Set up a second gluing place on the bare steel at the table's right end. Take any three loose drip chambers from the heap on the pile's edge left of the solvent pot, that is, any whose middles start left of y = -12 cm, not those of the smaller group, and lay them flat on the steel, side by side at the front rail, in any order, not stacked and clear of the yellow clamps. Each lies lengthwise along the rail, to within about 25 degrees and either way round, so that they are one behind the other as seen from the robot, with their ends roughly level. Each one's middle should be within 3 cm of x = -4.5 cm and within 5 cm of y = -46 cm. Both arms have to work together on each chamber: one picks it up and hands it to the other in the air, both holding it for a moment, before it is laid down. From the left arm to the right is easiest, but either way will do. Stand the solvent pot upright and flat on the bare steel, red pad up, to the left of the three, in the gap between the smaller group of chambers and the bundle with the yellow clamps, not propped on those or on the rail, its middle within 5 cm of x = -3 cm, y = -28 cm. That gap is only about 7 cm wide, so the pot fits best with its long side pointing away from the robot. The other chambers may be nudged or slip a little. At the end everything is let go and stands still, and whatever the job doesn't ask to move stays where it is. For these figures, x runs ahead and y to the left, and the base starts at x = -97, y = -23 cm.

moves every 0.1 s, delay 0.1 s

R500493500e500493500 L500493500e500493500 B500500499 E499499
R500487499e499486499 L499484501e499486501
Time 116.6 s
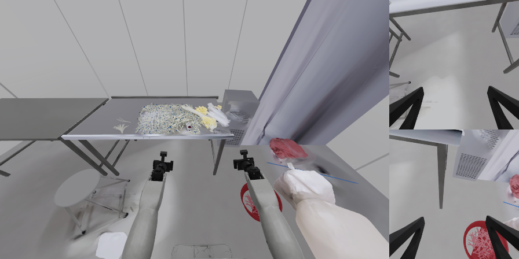C542 R583684365507559581599485503089e579656213 L440688361491562578599514500089e450656210 E500542

R500480499e499480499 L499478501e499480501
R500477499e499477499 L499476501e500477501
R500477499e499477499 L499476501e500477501
R500476499e499477499 L500475501e500477501
R500476499e499477499 L499475501e500477501
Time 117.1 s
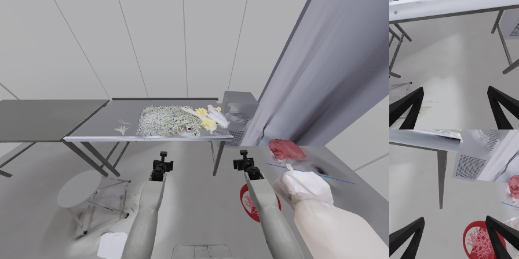C542 R582682363508559580599485502089e576654211 L439685361492562578599514499089e447654209 E500542

R500476500e499476500 L499475501e500476501
R500476500e499476500 L500476500e500476500
R500476500e499476500 L499475500e499476500
R500477499e499477499 L499475501e499477501
R500477499e499477499 L499475501e499477501
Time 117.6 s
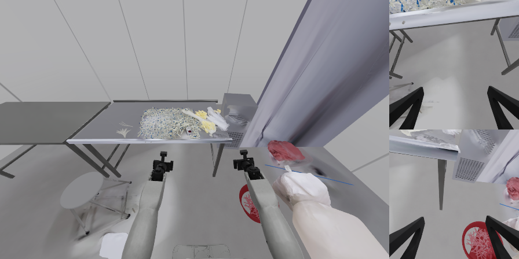C542 R585677368507559581599485502089e579649215 L442680365492562578599514499089e450649214 E500542

R500477499e499477499 L499475501e500477501
R500477499e499476500 L499475501e500476501
R500477499e499476500 L499476501e500476501
R500477500e499476500 L499475500e500476500
R501477500e500477500 L499475500e500477500
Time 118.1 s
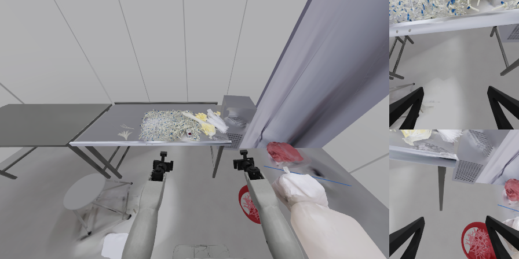C543 R589681367507559581599485502089e583654215 L446685364492562578599514499089e454655213 E500542

R501477500e500477500 L499475501e499477501
R500480500e500480500 L499479501e499480501
R500487500e499486500 L499486501e500486501
R500494500e499492500 L499492501e500492500
R500497499e499495500 L499495500e500494501
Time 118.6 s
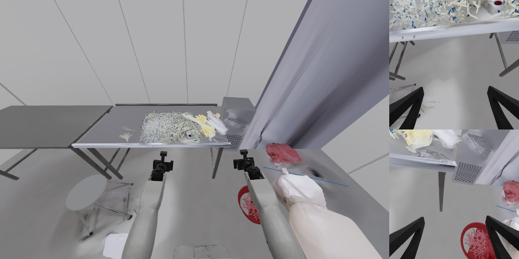C542 R582685364507559581599485502089e576659212 L439689362492562578599514499089e447659210 E500542

R500498499e500497499 L499497500e499497500
Re500498500 L499498500e500498501
L499497501
R500498500 L499498501
R500498500
R500498500
R501498500 L500498500
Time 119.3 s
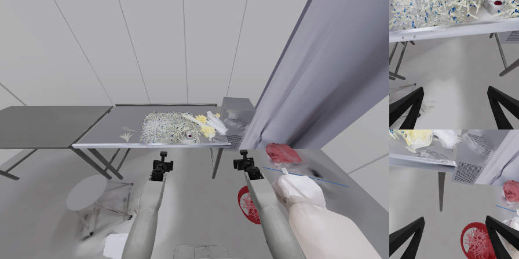C542 R582686364507559581599485502089e576659212 L439690361492562578599514499089e447659210 E500542

R501498500 L500498500
R500498500 L500498500
L500498500
hold
R501498500
L500498500
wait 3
L500498500
L500498500
L500498500
hold
L500498500
hold
L500498500
L500498500
hold
L500498500
L500498500
B505500499
B510500499
L500498500 B515500500
B518500500
L500498500 B520500500
B520499500
B520499500
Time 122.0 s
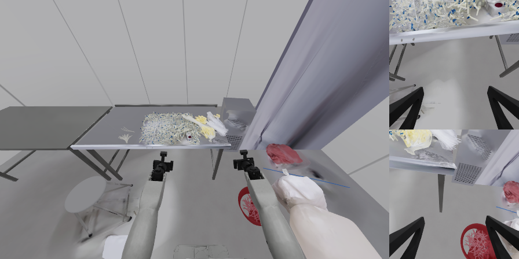C542 R588680367507559581599485502089e582653215 L445684364492562578599514499089e454653213 E500542

B520499500
B520499500
L500498500 B520499500
R499498500 L500498500 B520499500
B520499500
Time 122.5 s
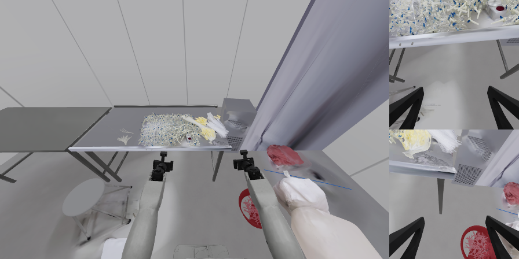C542 R588683367508559581599485502089e581655215 L445687365493562578599514498089e452656214 E500542

B520499500
R501498500 B519499500
B519499500
B519499500
R499498501 L500498500 B520499500
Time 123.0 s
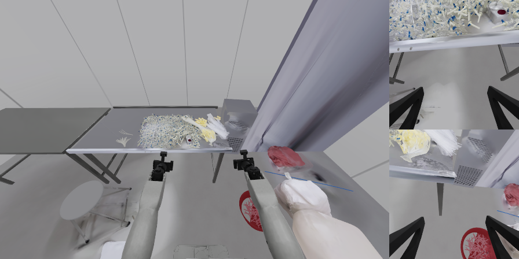C542 R585682367507559581599485503089e579654215 L442686364492562578599514499089e450655213 E500542

L500498501 B520499500
R500498500 B520499500
L500498500 B520499500
B520499500
R500498500 B520499500
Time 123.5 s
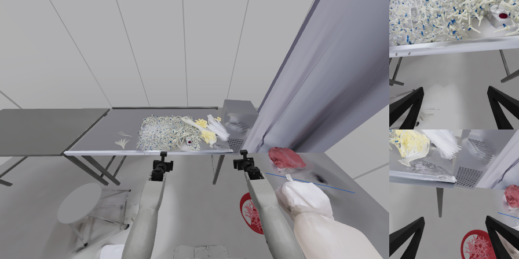C543 R591682367507559581599485502089e586655215 L448686364492562578599514499089e457655213 E500542

B520499500
L500498500 B520499500
L500498500 B520498500
R501498500 B520498500
R500498500 B520498500
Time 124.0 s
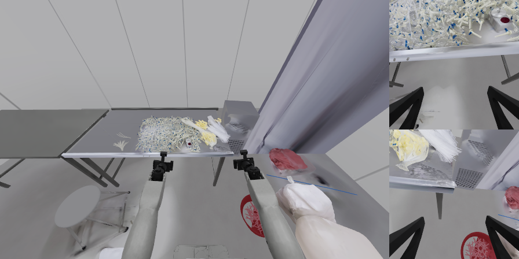C542 R586683367507559581599485502089e581655214 L443687364492562578599514499089e452656212 E500542

L500498500 B520498500
B520499500
L500498500 B520499500
B519499500
B519499500
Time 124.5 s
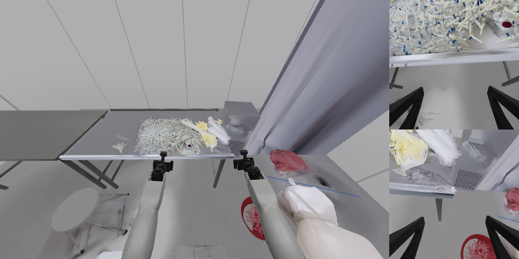C543 R585683363508559580599485501089e577656211 L442687362493562578599514497089e448656211 E500542

B519499500
B520499500
R500498500 B520498500
B520498500
R500498501 B520498500
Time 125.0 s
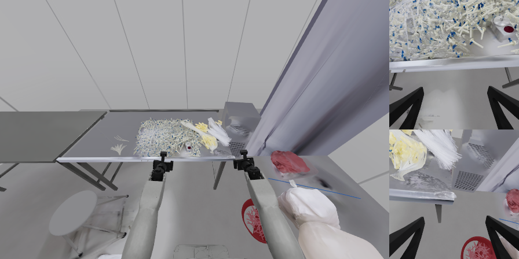C542 R585681365508559581599485502089e579654212 L442686362492562578599514498089e450654211 E500542

B520499500
B520499500
B520499500
B520499500
B520499500
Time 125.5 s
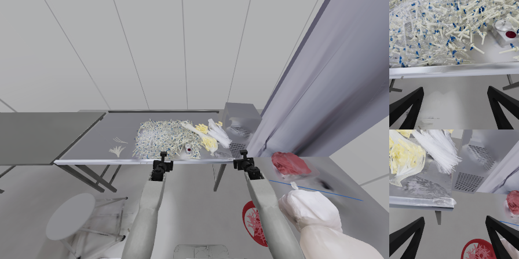C542 R585678365508559581599485501089e578650213 L442682363493562578599514498089e449651212 E500542

B520499500
B520498500
B520498500
L499498500 B520498500
B520498500
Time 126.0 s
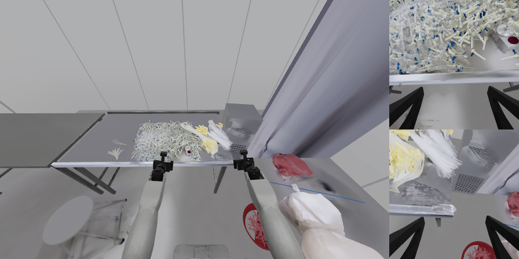C543 R587683364507559581599485502089e581656212 L444687362492562578599514499089e452656210 E500542

B520499500
B520499500
B520499500
B519499500
B519499500
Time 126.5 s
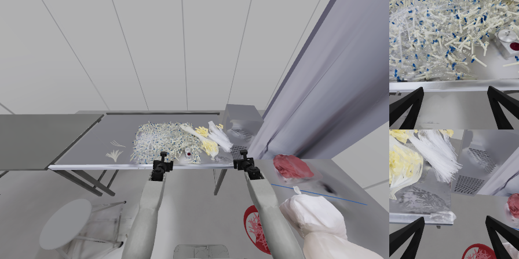C542 R587682367508559581599485502089e581655215 L444686365493562578599514498089e452655214 E500542

B519499500
B520498500
B520498500
L500498500 B520498500
B520498500
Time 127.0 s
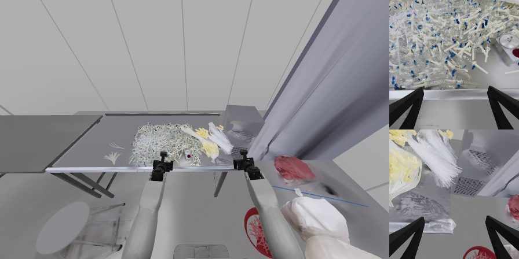C542 R585682366507559581599485502089e579655213 L442686363492562578599514499089e450655212 E500542

B520499500
B520499500
B520499500
B520499500
R500498500 L500498500 B520499500
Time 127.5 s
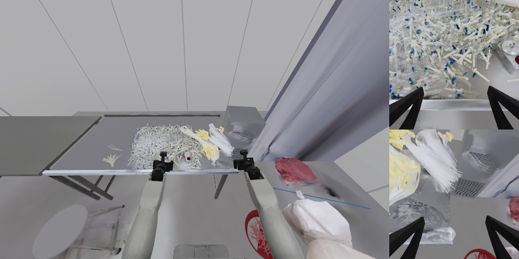C542 R588681366508559580599485502089e581654214 L445685364493562578599514498089e452654213 E500542

B520499500
B520498500
B520498500
B520498500
B520498500
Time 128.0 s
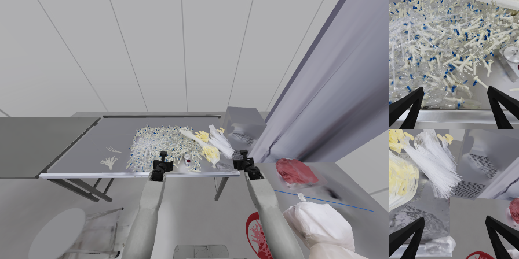C541 R587683370507559581599485503089e582655218 L443687367492562578599514499089e453655215 E500542

L500498501 B519499500
R500498500 B519499500
B519499500
B520499500
B520499500
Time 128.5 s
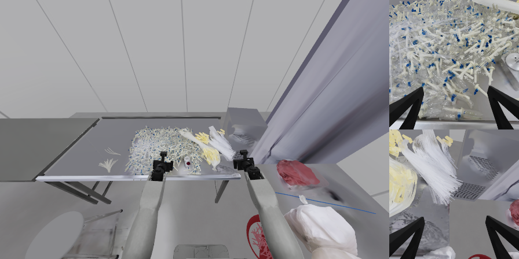C542 R588681367507559581599485502089e582654214 L445685364492562578599514499089e453654213 E500542

R500498500 L500498500 B520499500
R500498500 B520498500
B520498500
R500498500 B520498500
B520498500
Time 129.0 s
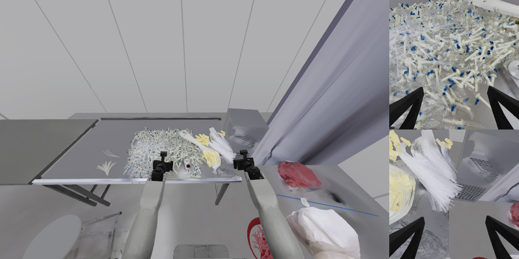C542 R586682363508559581599485502089e580655211 L443686361492562578599514498089e451655210 E500542

R500498500 B520499500
B520499500
B520499500
R500498500 B520499500
L500498500 B520499500
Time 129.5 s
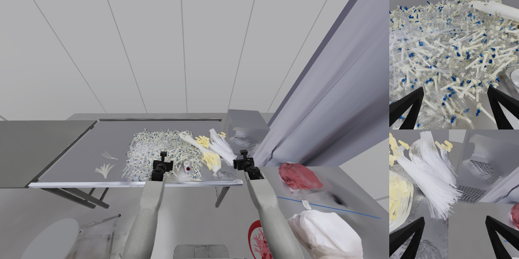C542 R585681371507559581599485502089e579654219 L442685368492562578599514499089e450654217 E500542

B520499500
R500498500 L500498500 B515499500
B510499500
B505499500
R500498500
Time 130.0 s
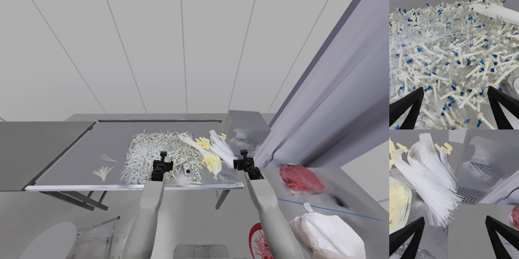C542 R587679363508559580599485502089e580652211 L444683362493562578599514498089e451652210 E500542

L500498500
R500498500 L500498500
R495498497495499500500 L500498500498501500500
R489498495491497501500 L499498499496503500500
R477497491483494502500 L498497499494505500500
R471496489482490503500 L495495499492506501500
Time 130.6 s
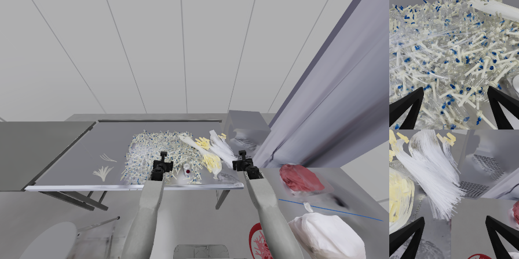C542 R582682359504570571599487507089e583651213 L444684361496566575599513494089e448651211 E500542

R482490496485494502500 L495494500495504501500
R477492493480495501500e661430566 L495493500493506501500
R468497484469493500500e673406598 L497496497489509501500
R448504477466491500475e651406609 L494496496485511502500
R434513468463491499475e623413611 L485493498485511503500
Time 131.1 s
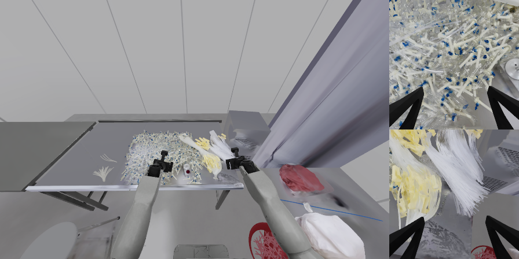C542 R568685364490576564598496520078e602653225 L447692360505577564597511479089e438655217 E500542

R453520463464493496486e608415600 L486494500489507503500e381444535
R449529459469495494500e579430588 L486497495485509503500e376430544
R444535458475497493500e551445577 L483500491481511504500e374415553
R434537461481499493500e524460566 L476500489479512505500e376404560
R423536466487500494500e498476556 L469499488477512505500e381396565
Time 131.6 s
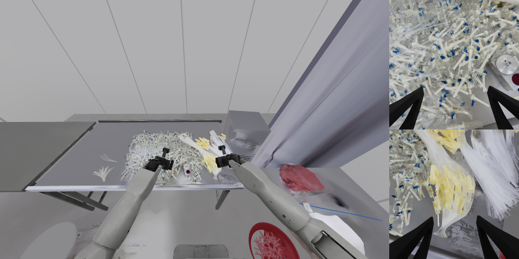C542 R545687359484585551596502528063e615644244 L451690362512581557595508469089e415645226 E500542

R416532474494500495500e476490546 L464500486477511506500e392394564
R410524483500500498500e458501535 L458500485477510507500e404395561
R412512493504499501500e449509523 L453500486478508507500e417400555
R423502500506499503500 L450499487480506507500e430407549
R443502501505499502500 L451498488482505506500e442416542
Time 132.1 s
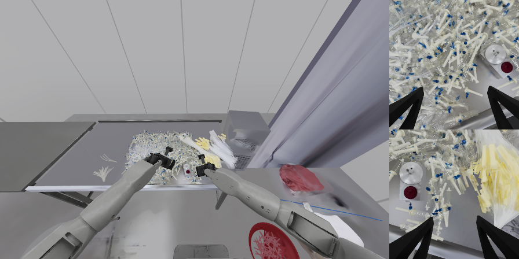C542 R509699351486586550596500528063e604643257 L453690360518589543590504456089e396629240 E500542

R455502501504499502500 L453497490484504506500e452425536
R468502501503500501500 L457495493487503505500e462435530
R473501500e475505497 L462493496489502504500e469444526
R479500500502500501500e480505495 L469492498492501503500e477453521
R480499499 L475491501494501502500e483462517
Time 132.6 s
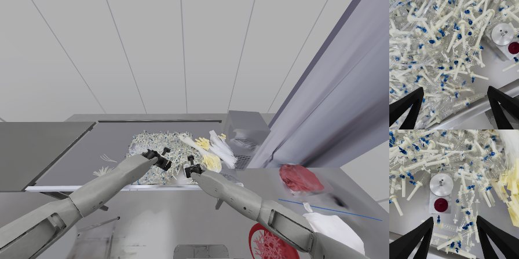C542 R495700353486582555596498528063e591646259 L446692356516594529587501451089e385613249 E500542

R486502496 L482490504497501502500e488470514
R490502497 L489489506
R492500499501499500500 L495490506500500500500
R492499499 L498495503
R494499499e493502494 Le497488507
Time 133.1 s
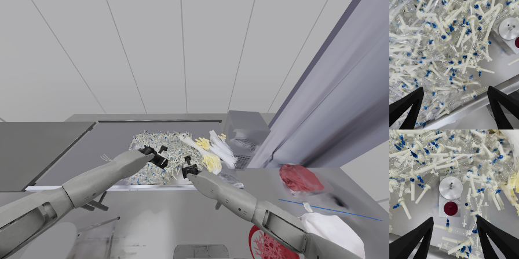C542 R491701352485582555596498528063e587647258 L441688358515595527586501450089e382604254 E500542

R497498500e494502494 L499501498e497488506
R497499498 L497495502
R497501496 L496491507
R498500497 L498498500
R498500497 L500504494
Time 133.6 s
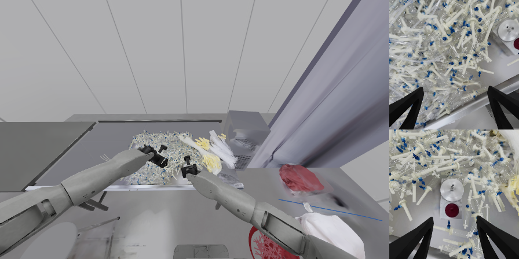C542 R491701352485582556596498528063e585648257 L441688359515595527586501450089e381602255 E500542

R498499497 L501504494
R498499498
R499498499 L500497502
R500498500 L500498501
R500498500 L501498500
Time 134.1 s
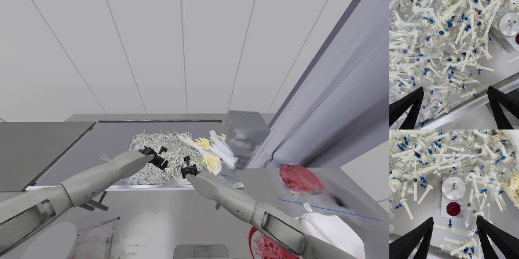C542 R490701352485582556596498528063e585648257 L441690357515596525586500449089e381602255 E500542

L501497500
L500498500
R500498501
L500498500
R500498501 L500498500
R500498500
R500498500
R500498500 L500498500
R500498500
hold
R500498500
R500498500
R501498500 L500498500
R500498500
R498505504500502500500 L505496503500499500460
R496512508 L511495505501498499460
R493520513500503501500 L520492508503497498460
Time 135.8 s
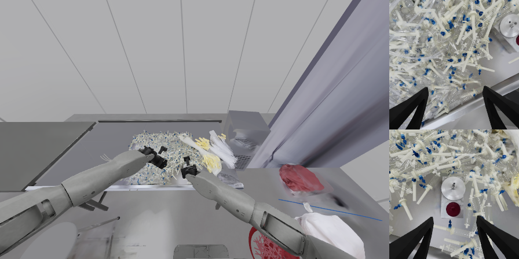C542 R490703352485582555596499527063e584648257 L441689358514596526587500451066e381602255 E500542

R491523515500504501500 L528492509503496498464e507498512
R493518517501503500500e474500500 L532495505502497497480e507496515
R493512515e477500500 L529492507502498498493
R494510511 L520485514504497498500
R495513507 L516489510503497498500
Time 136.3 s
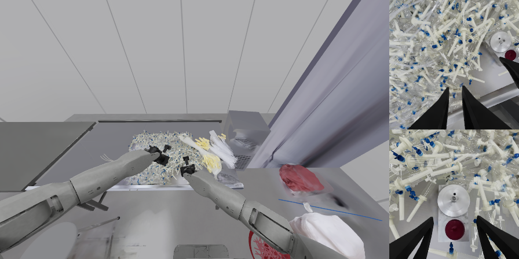C542 R486714359486582556597500524063e575648258 L450686362514594532591501458018e383602259 E500542

R499511508 L514496503e502491510
R499506510 L513498501501500499500e501488511
R498502510 L510496502
R497501508e490498501 L507488510503499500500
R497500505e491499499 L507490507
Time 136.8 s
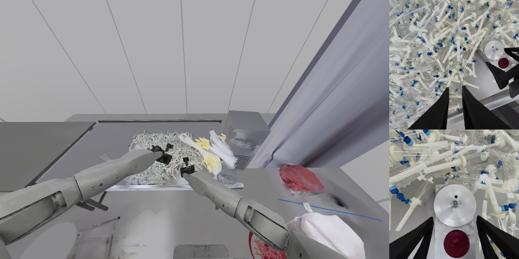C542 R486719362487582556597499524063e571647260 L453685364514593534592501460018e384601262 E500542

R498500503 L509497501501499499500e501489508
L507499499e500489508
L504496501
L502489508
L502493504
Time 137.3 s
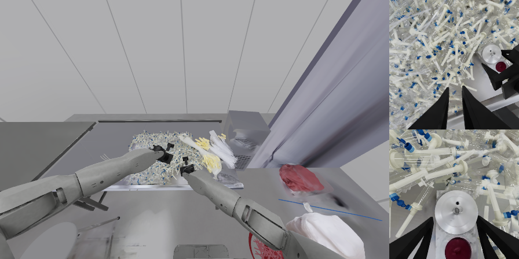C542 R486719363487582556597499524063e569647260 L456685364515593535592500461018e384599264 E500542

L502498500
hold
hold
R500498500
hold
hold
R500498500
R500498500
R500498500
R500498500
L500498500
L500498500
L500498500
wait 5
R500498500
hold
hold
R500498500500501500460
R500498501500501500460
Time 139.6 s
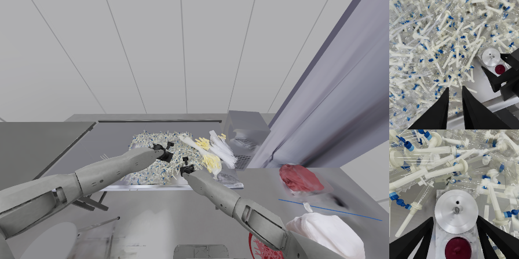C542 R486720363487582556597499524056e569647260 L456684365515592535592500461018e384598264 E500542

R499498500500500500460
R499498500500500500460
R499498500500500500460 L500498500
R500498500
R499498500
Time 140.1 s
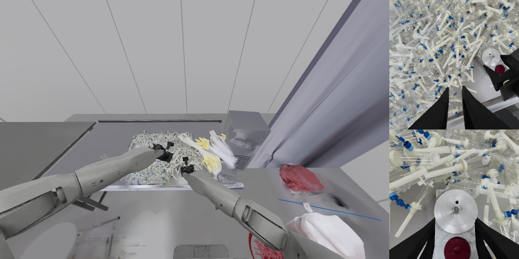C542 R486720363487582556597499524050e569647260 L456684365515592535592500461018e385598265 E500542

R499498501
R499498500
R500498500 L500498500
R501498500
R501498501
R501498501 L500498500
R501498500
hold
hold
L500498501
hold
R499498500
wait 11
R501490500 L501501500
R500481500 L502503501
R502466500 L502507503
R504455502501502501490 L503510504499501500500e505495509
R522460500502505501490e517507482 L503513504e505494511
R538474492503507501490e523511471 L503510506
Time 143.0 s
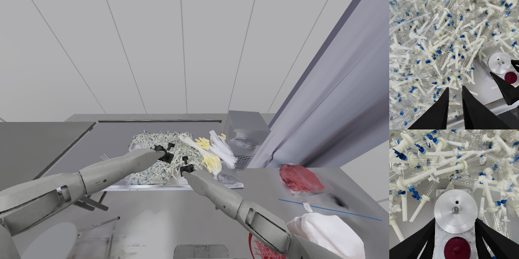C542 R486710360487583554597500523050e573649256 L457689364514593534592500460018e386599266 E500542

R550491481502508500490 L503503511
R555505472499508499490 L503504508
R553504473499508500490 L502506504
R552496480501508500490e524508459 L502506503e504496506
R548493488503508500490e517506462 L501506503500501499500e503495506
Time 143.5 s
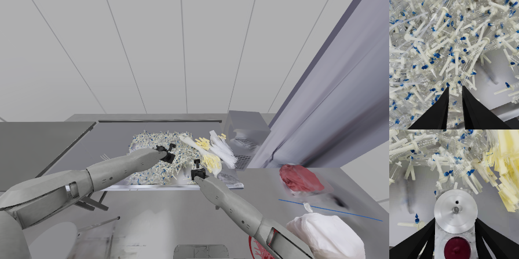C542 R513709349496583555600499509050e587654240 L458694367515593535592501460018e389599269 E500542

R540498486502507500490 L501505503
R521511486501503501490 L501499507
R510518493 L501499506
R504514502e490502491 L502501503
R502510504e485502492 L501501502
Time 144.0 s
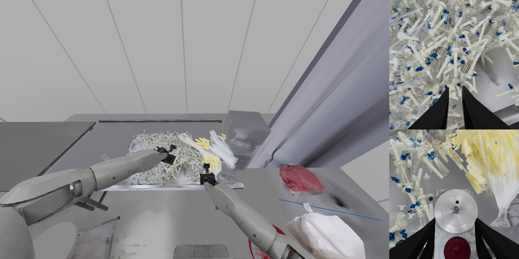C542 R525715345499583556600498504050e592656230 L459696368516593534591500459018e390600271 E500542

R498507503 L500501501
R493505501 L500501502
R495500505 L500501502
R497500504e489500497
R498500504e488501496 L500500501
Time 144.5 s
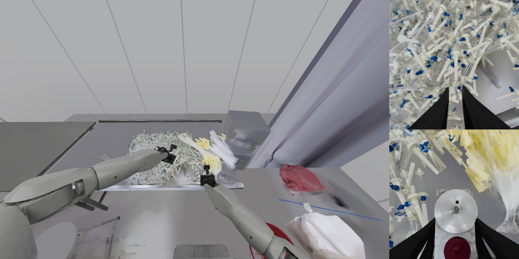C542 R525720346499582557600499504050e589657228 L459697369516593534591500459018e391600272 E500542

R498500501 L500501501
R497499499
hold
hold
hold
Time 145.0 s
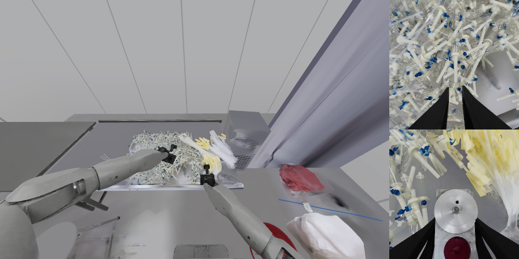C542 R524720347499582558600499503049e586657227 L459697369516593534591500459018e391600272 E500542

hold
hold
L499498500
L499498500
L499498500
L499498500
L500498500
L500498500
L500498500
L499498500
L500498500
L500498500
L501498500
L500498500
L500498500
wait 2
L500498500
L501498500
hold
L500498500
R500499500500501500514
R500499500499501500509
R499498500500500500508
R501497501
R502498501 L500498500
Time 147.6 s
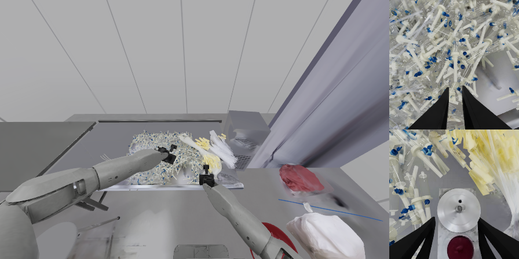C542 R523720346499582558600500503057e586657227 L459697369516593534591500459018e392600272 E500542

R502498501
R501491497 L501503502
R501485491 L502508504
R500476485 L502512505
R501474480e498501475 L505513503501500500500
R501478481e495501475 L505511503
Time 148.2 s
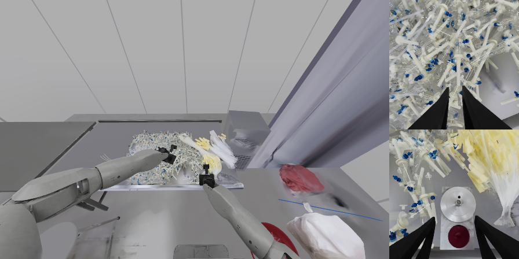C542 R523712342498581558600500503057e586658223 L459701371515592535591500459018e393602273 E500542

R500483483 L504510503
R495488486 L503508503
R497487491 L503507503
R499490494e492500489 L503506503
R500492495e490500489 L502506502
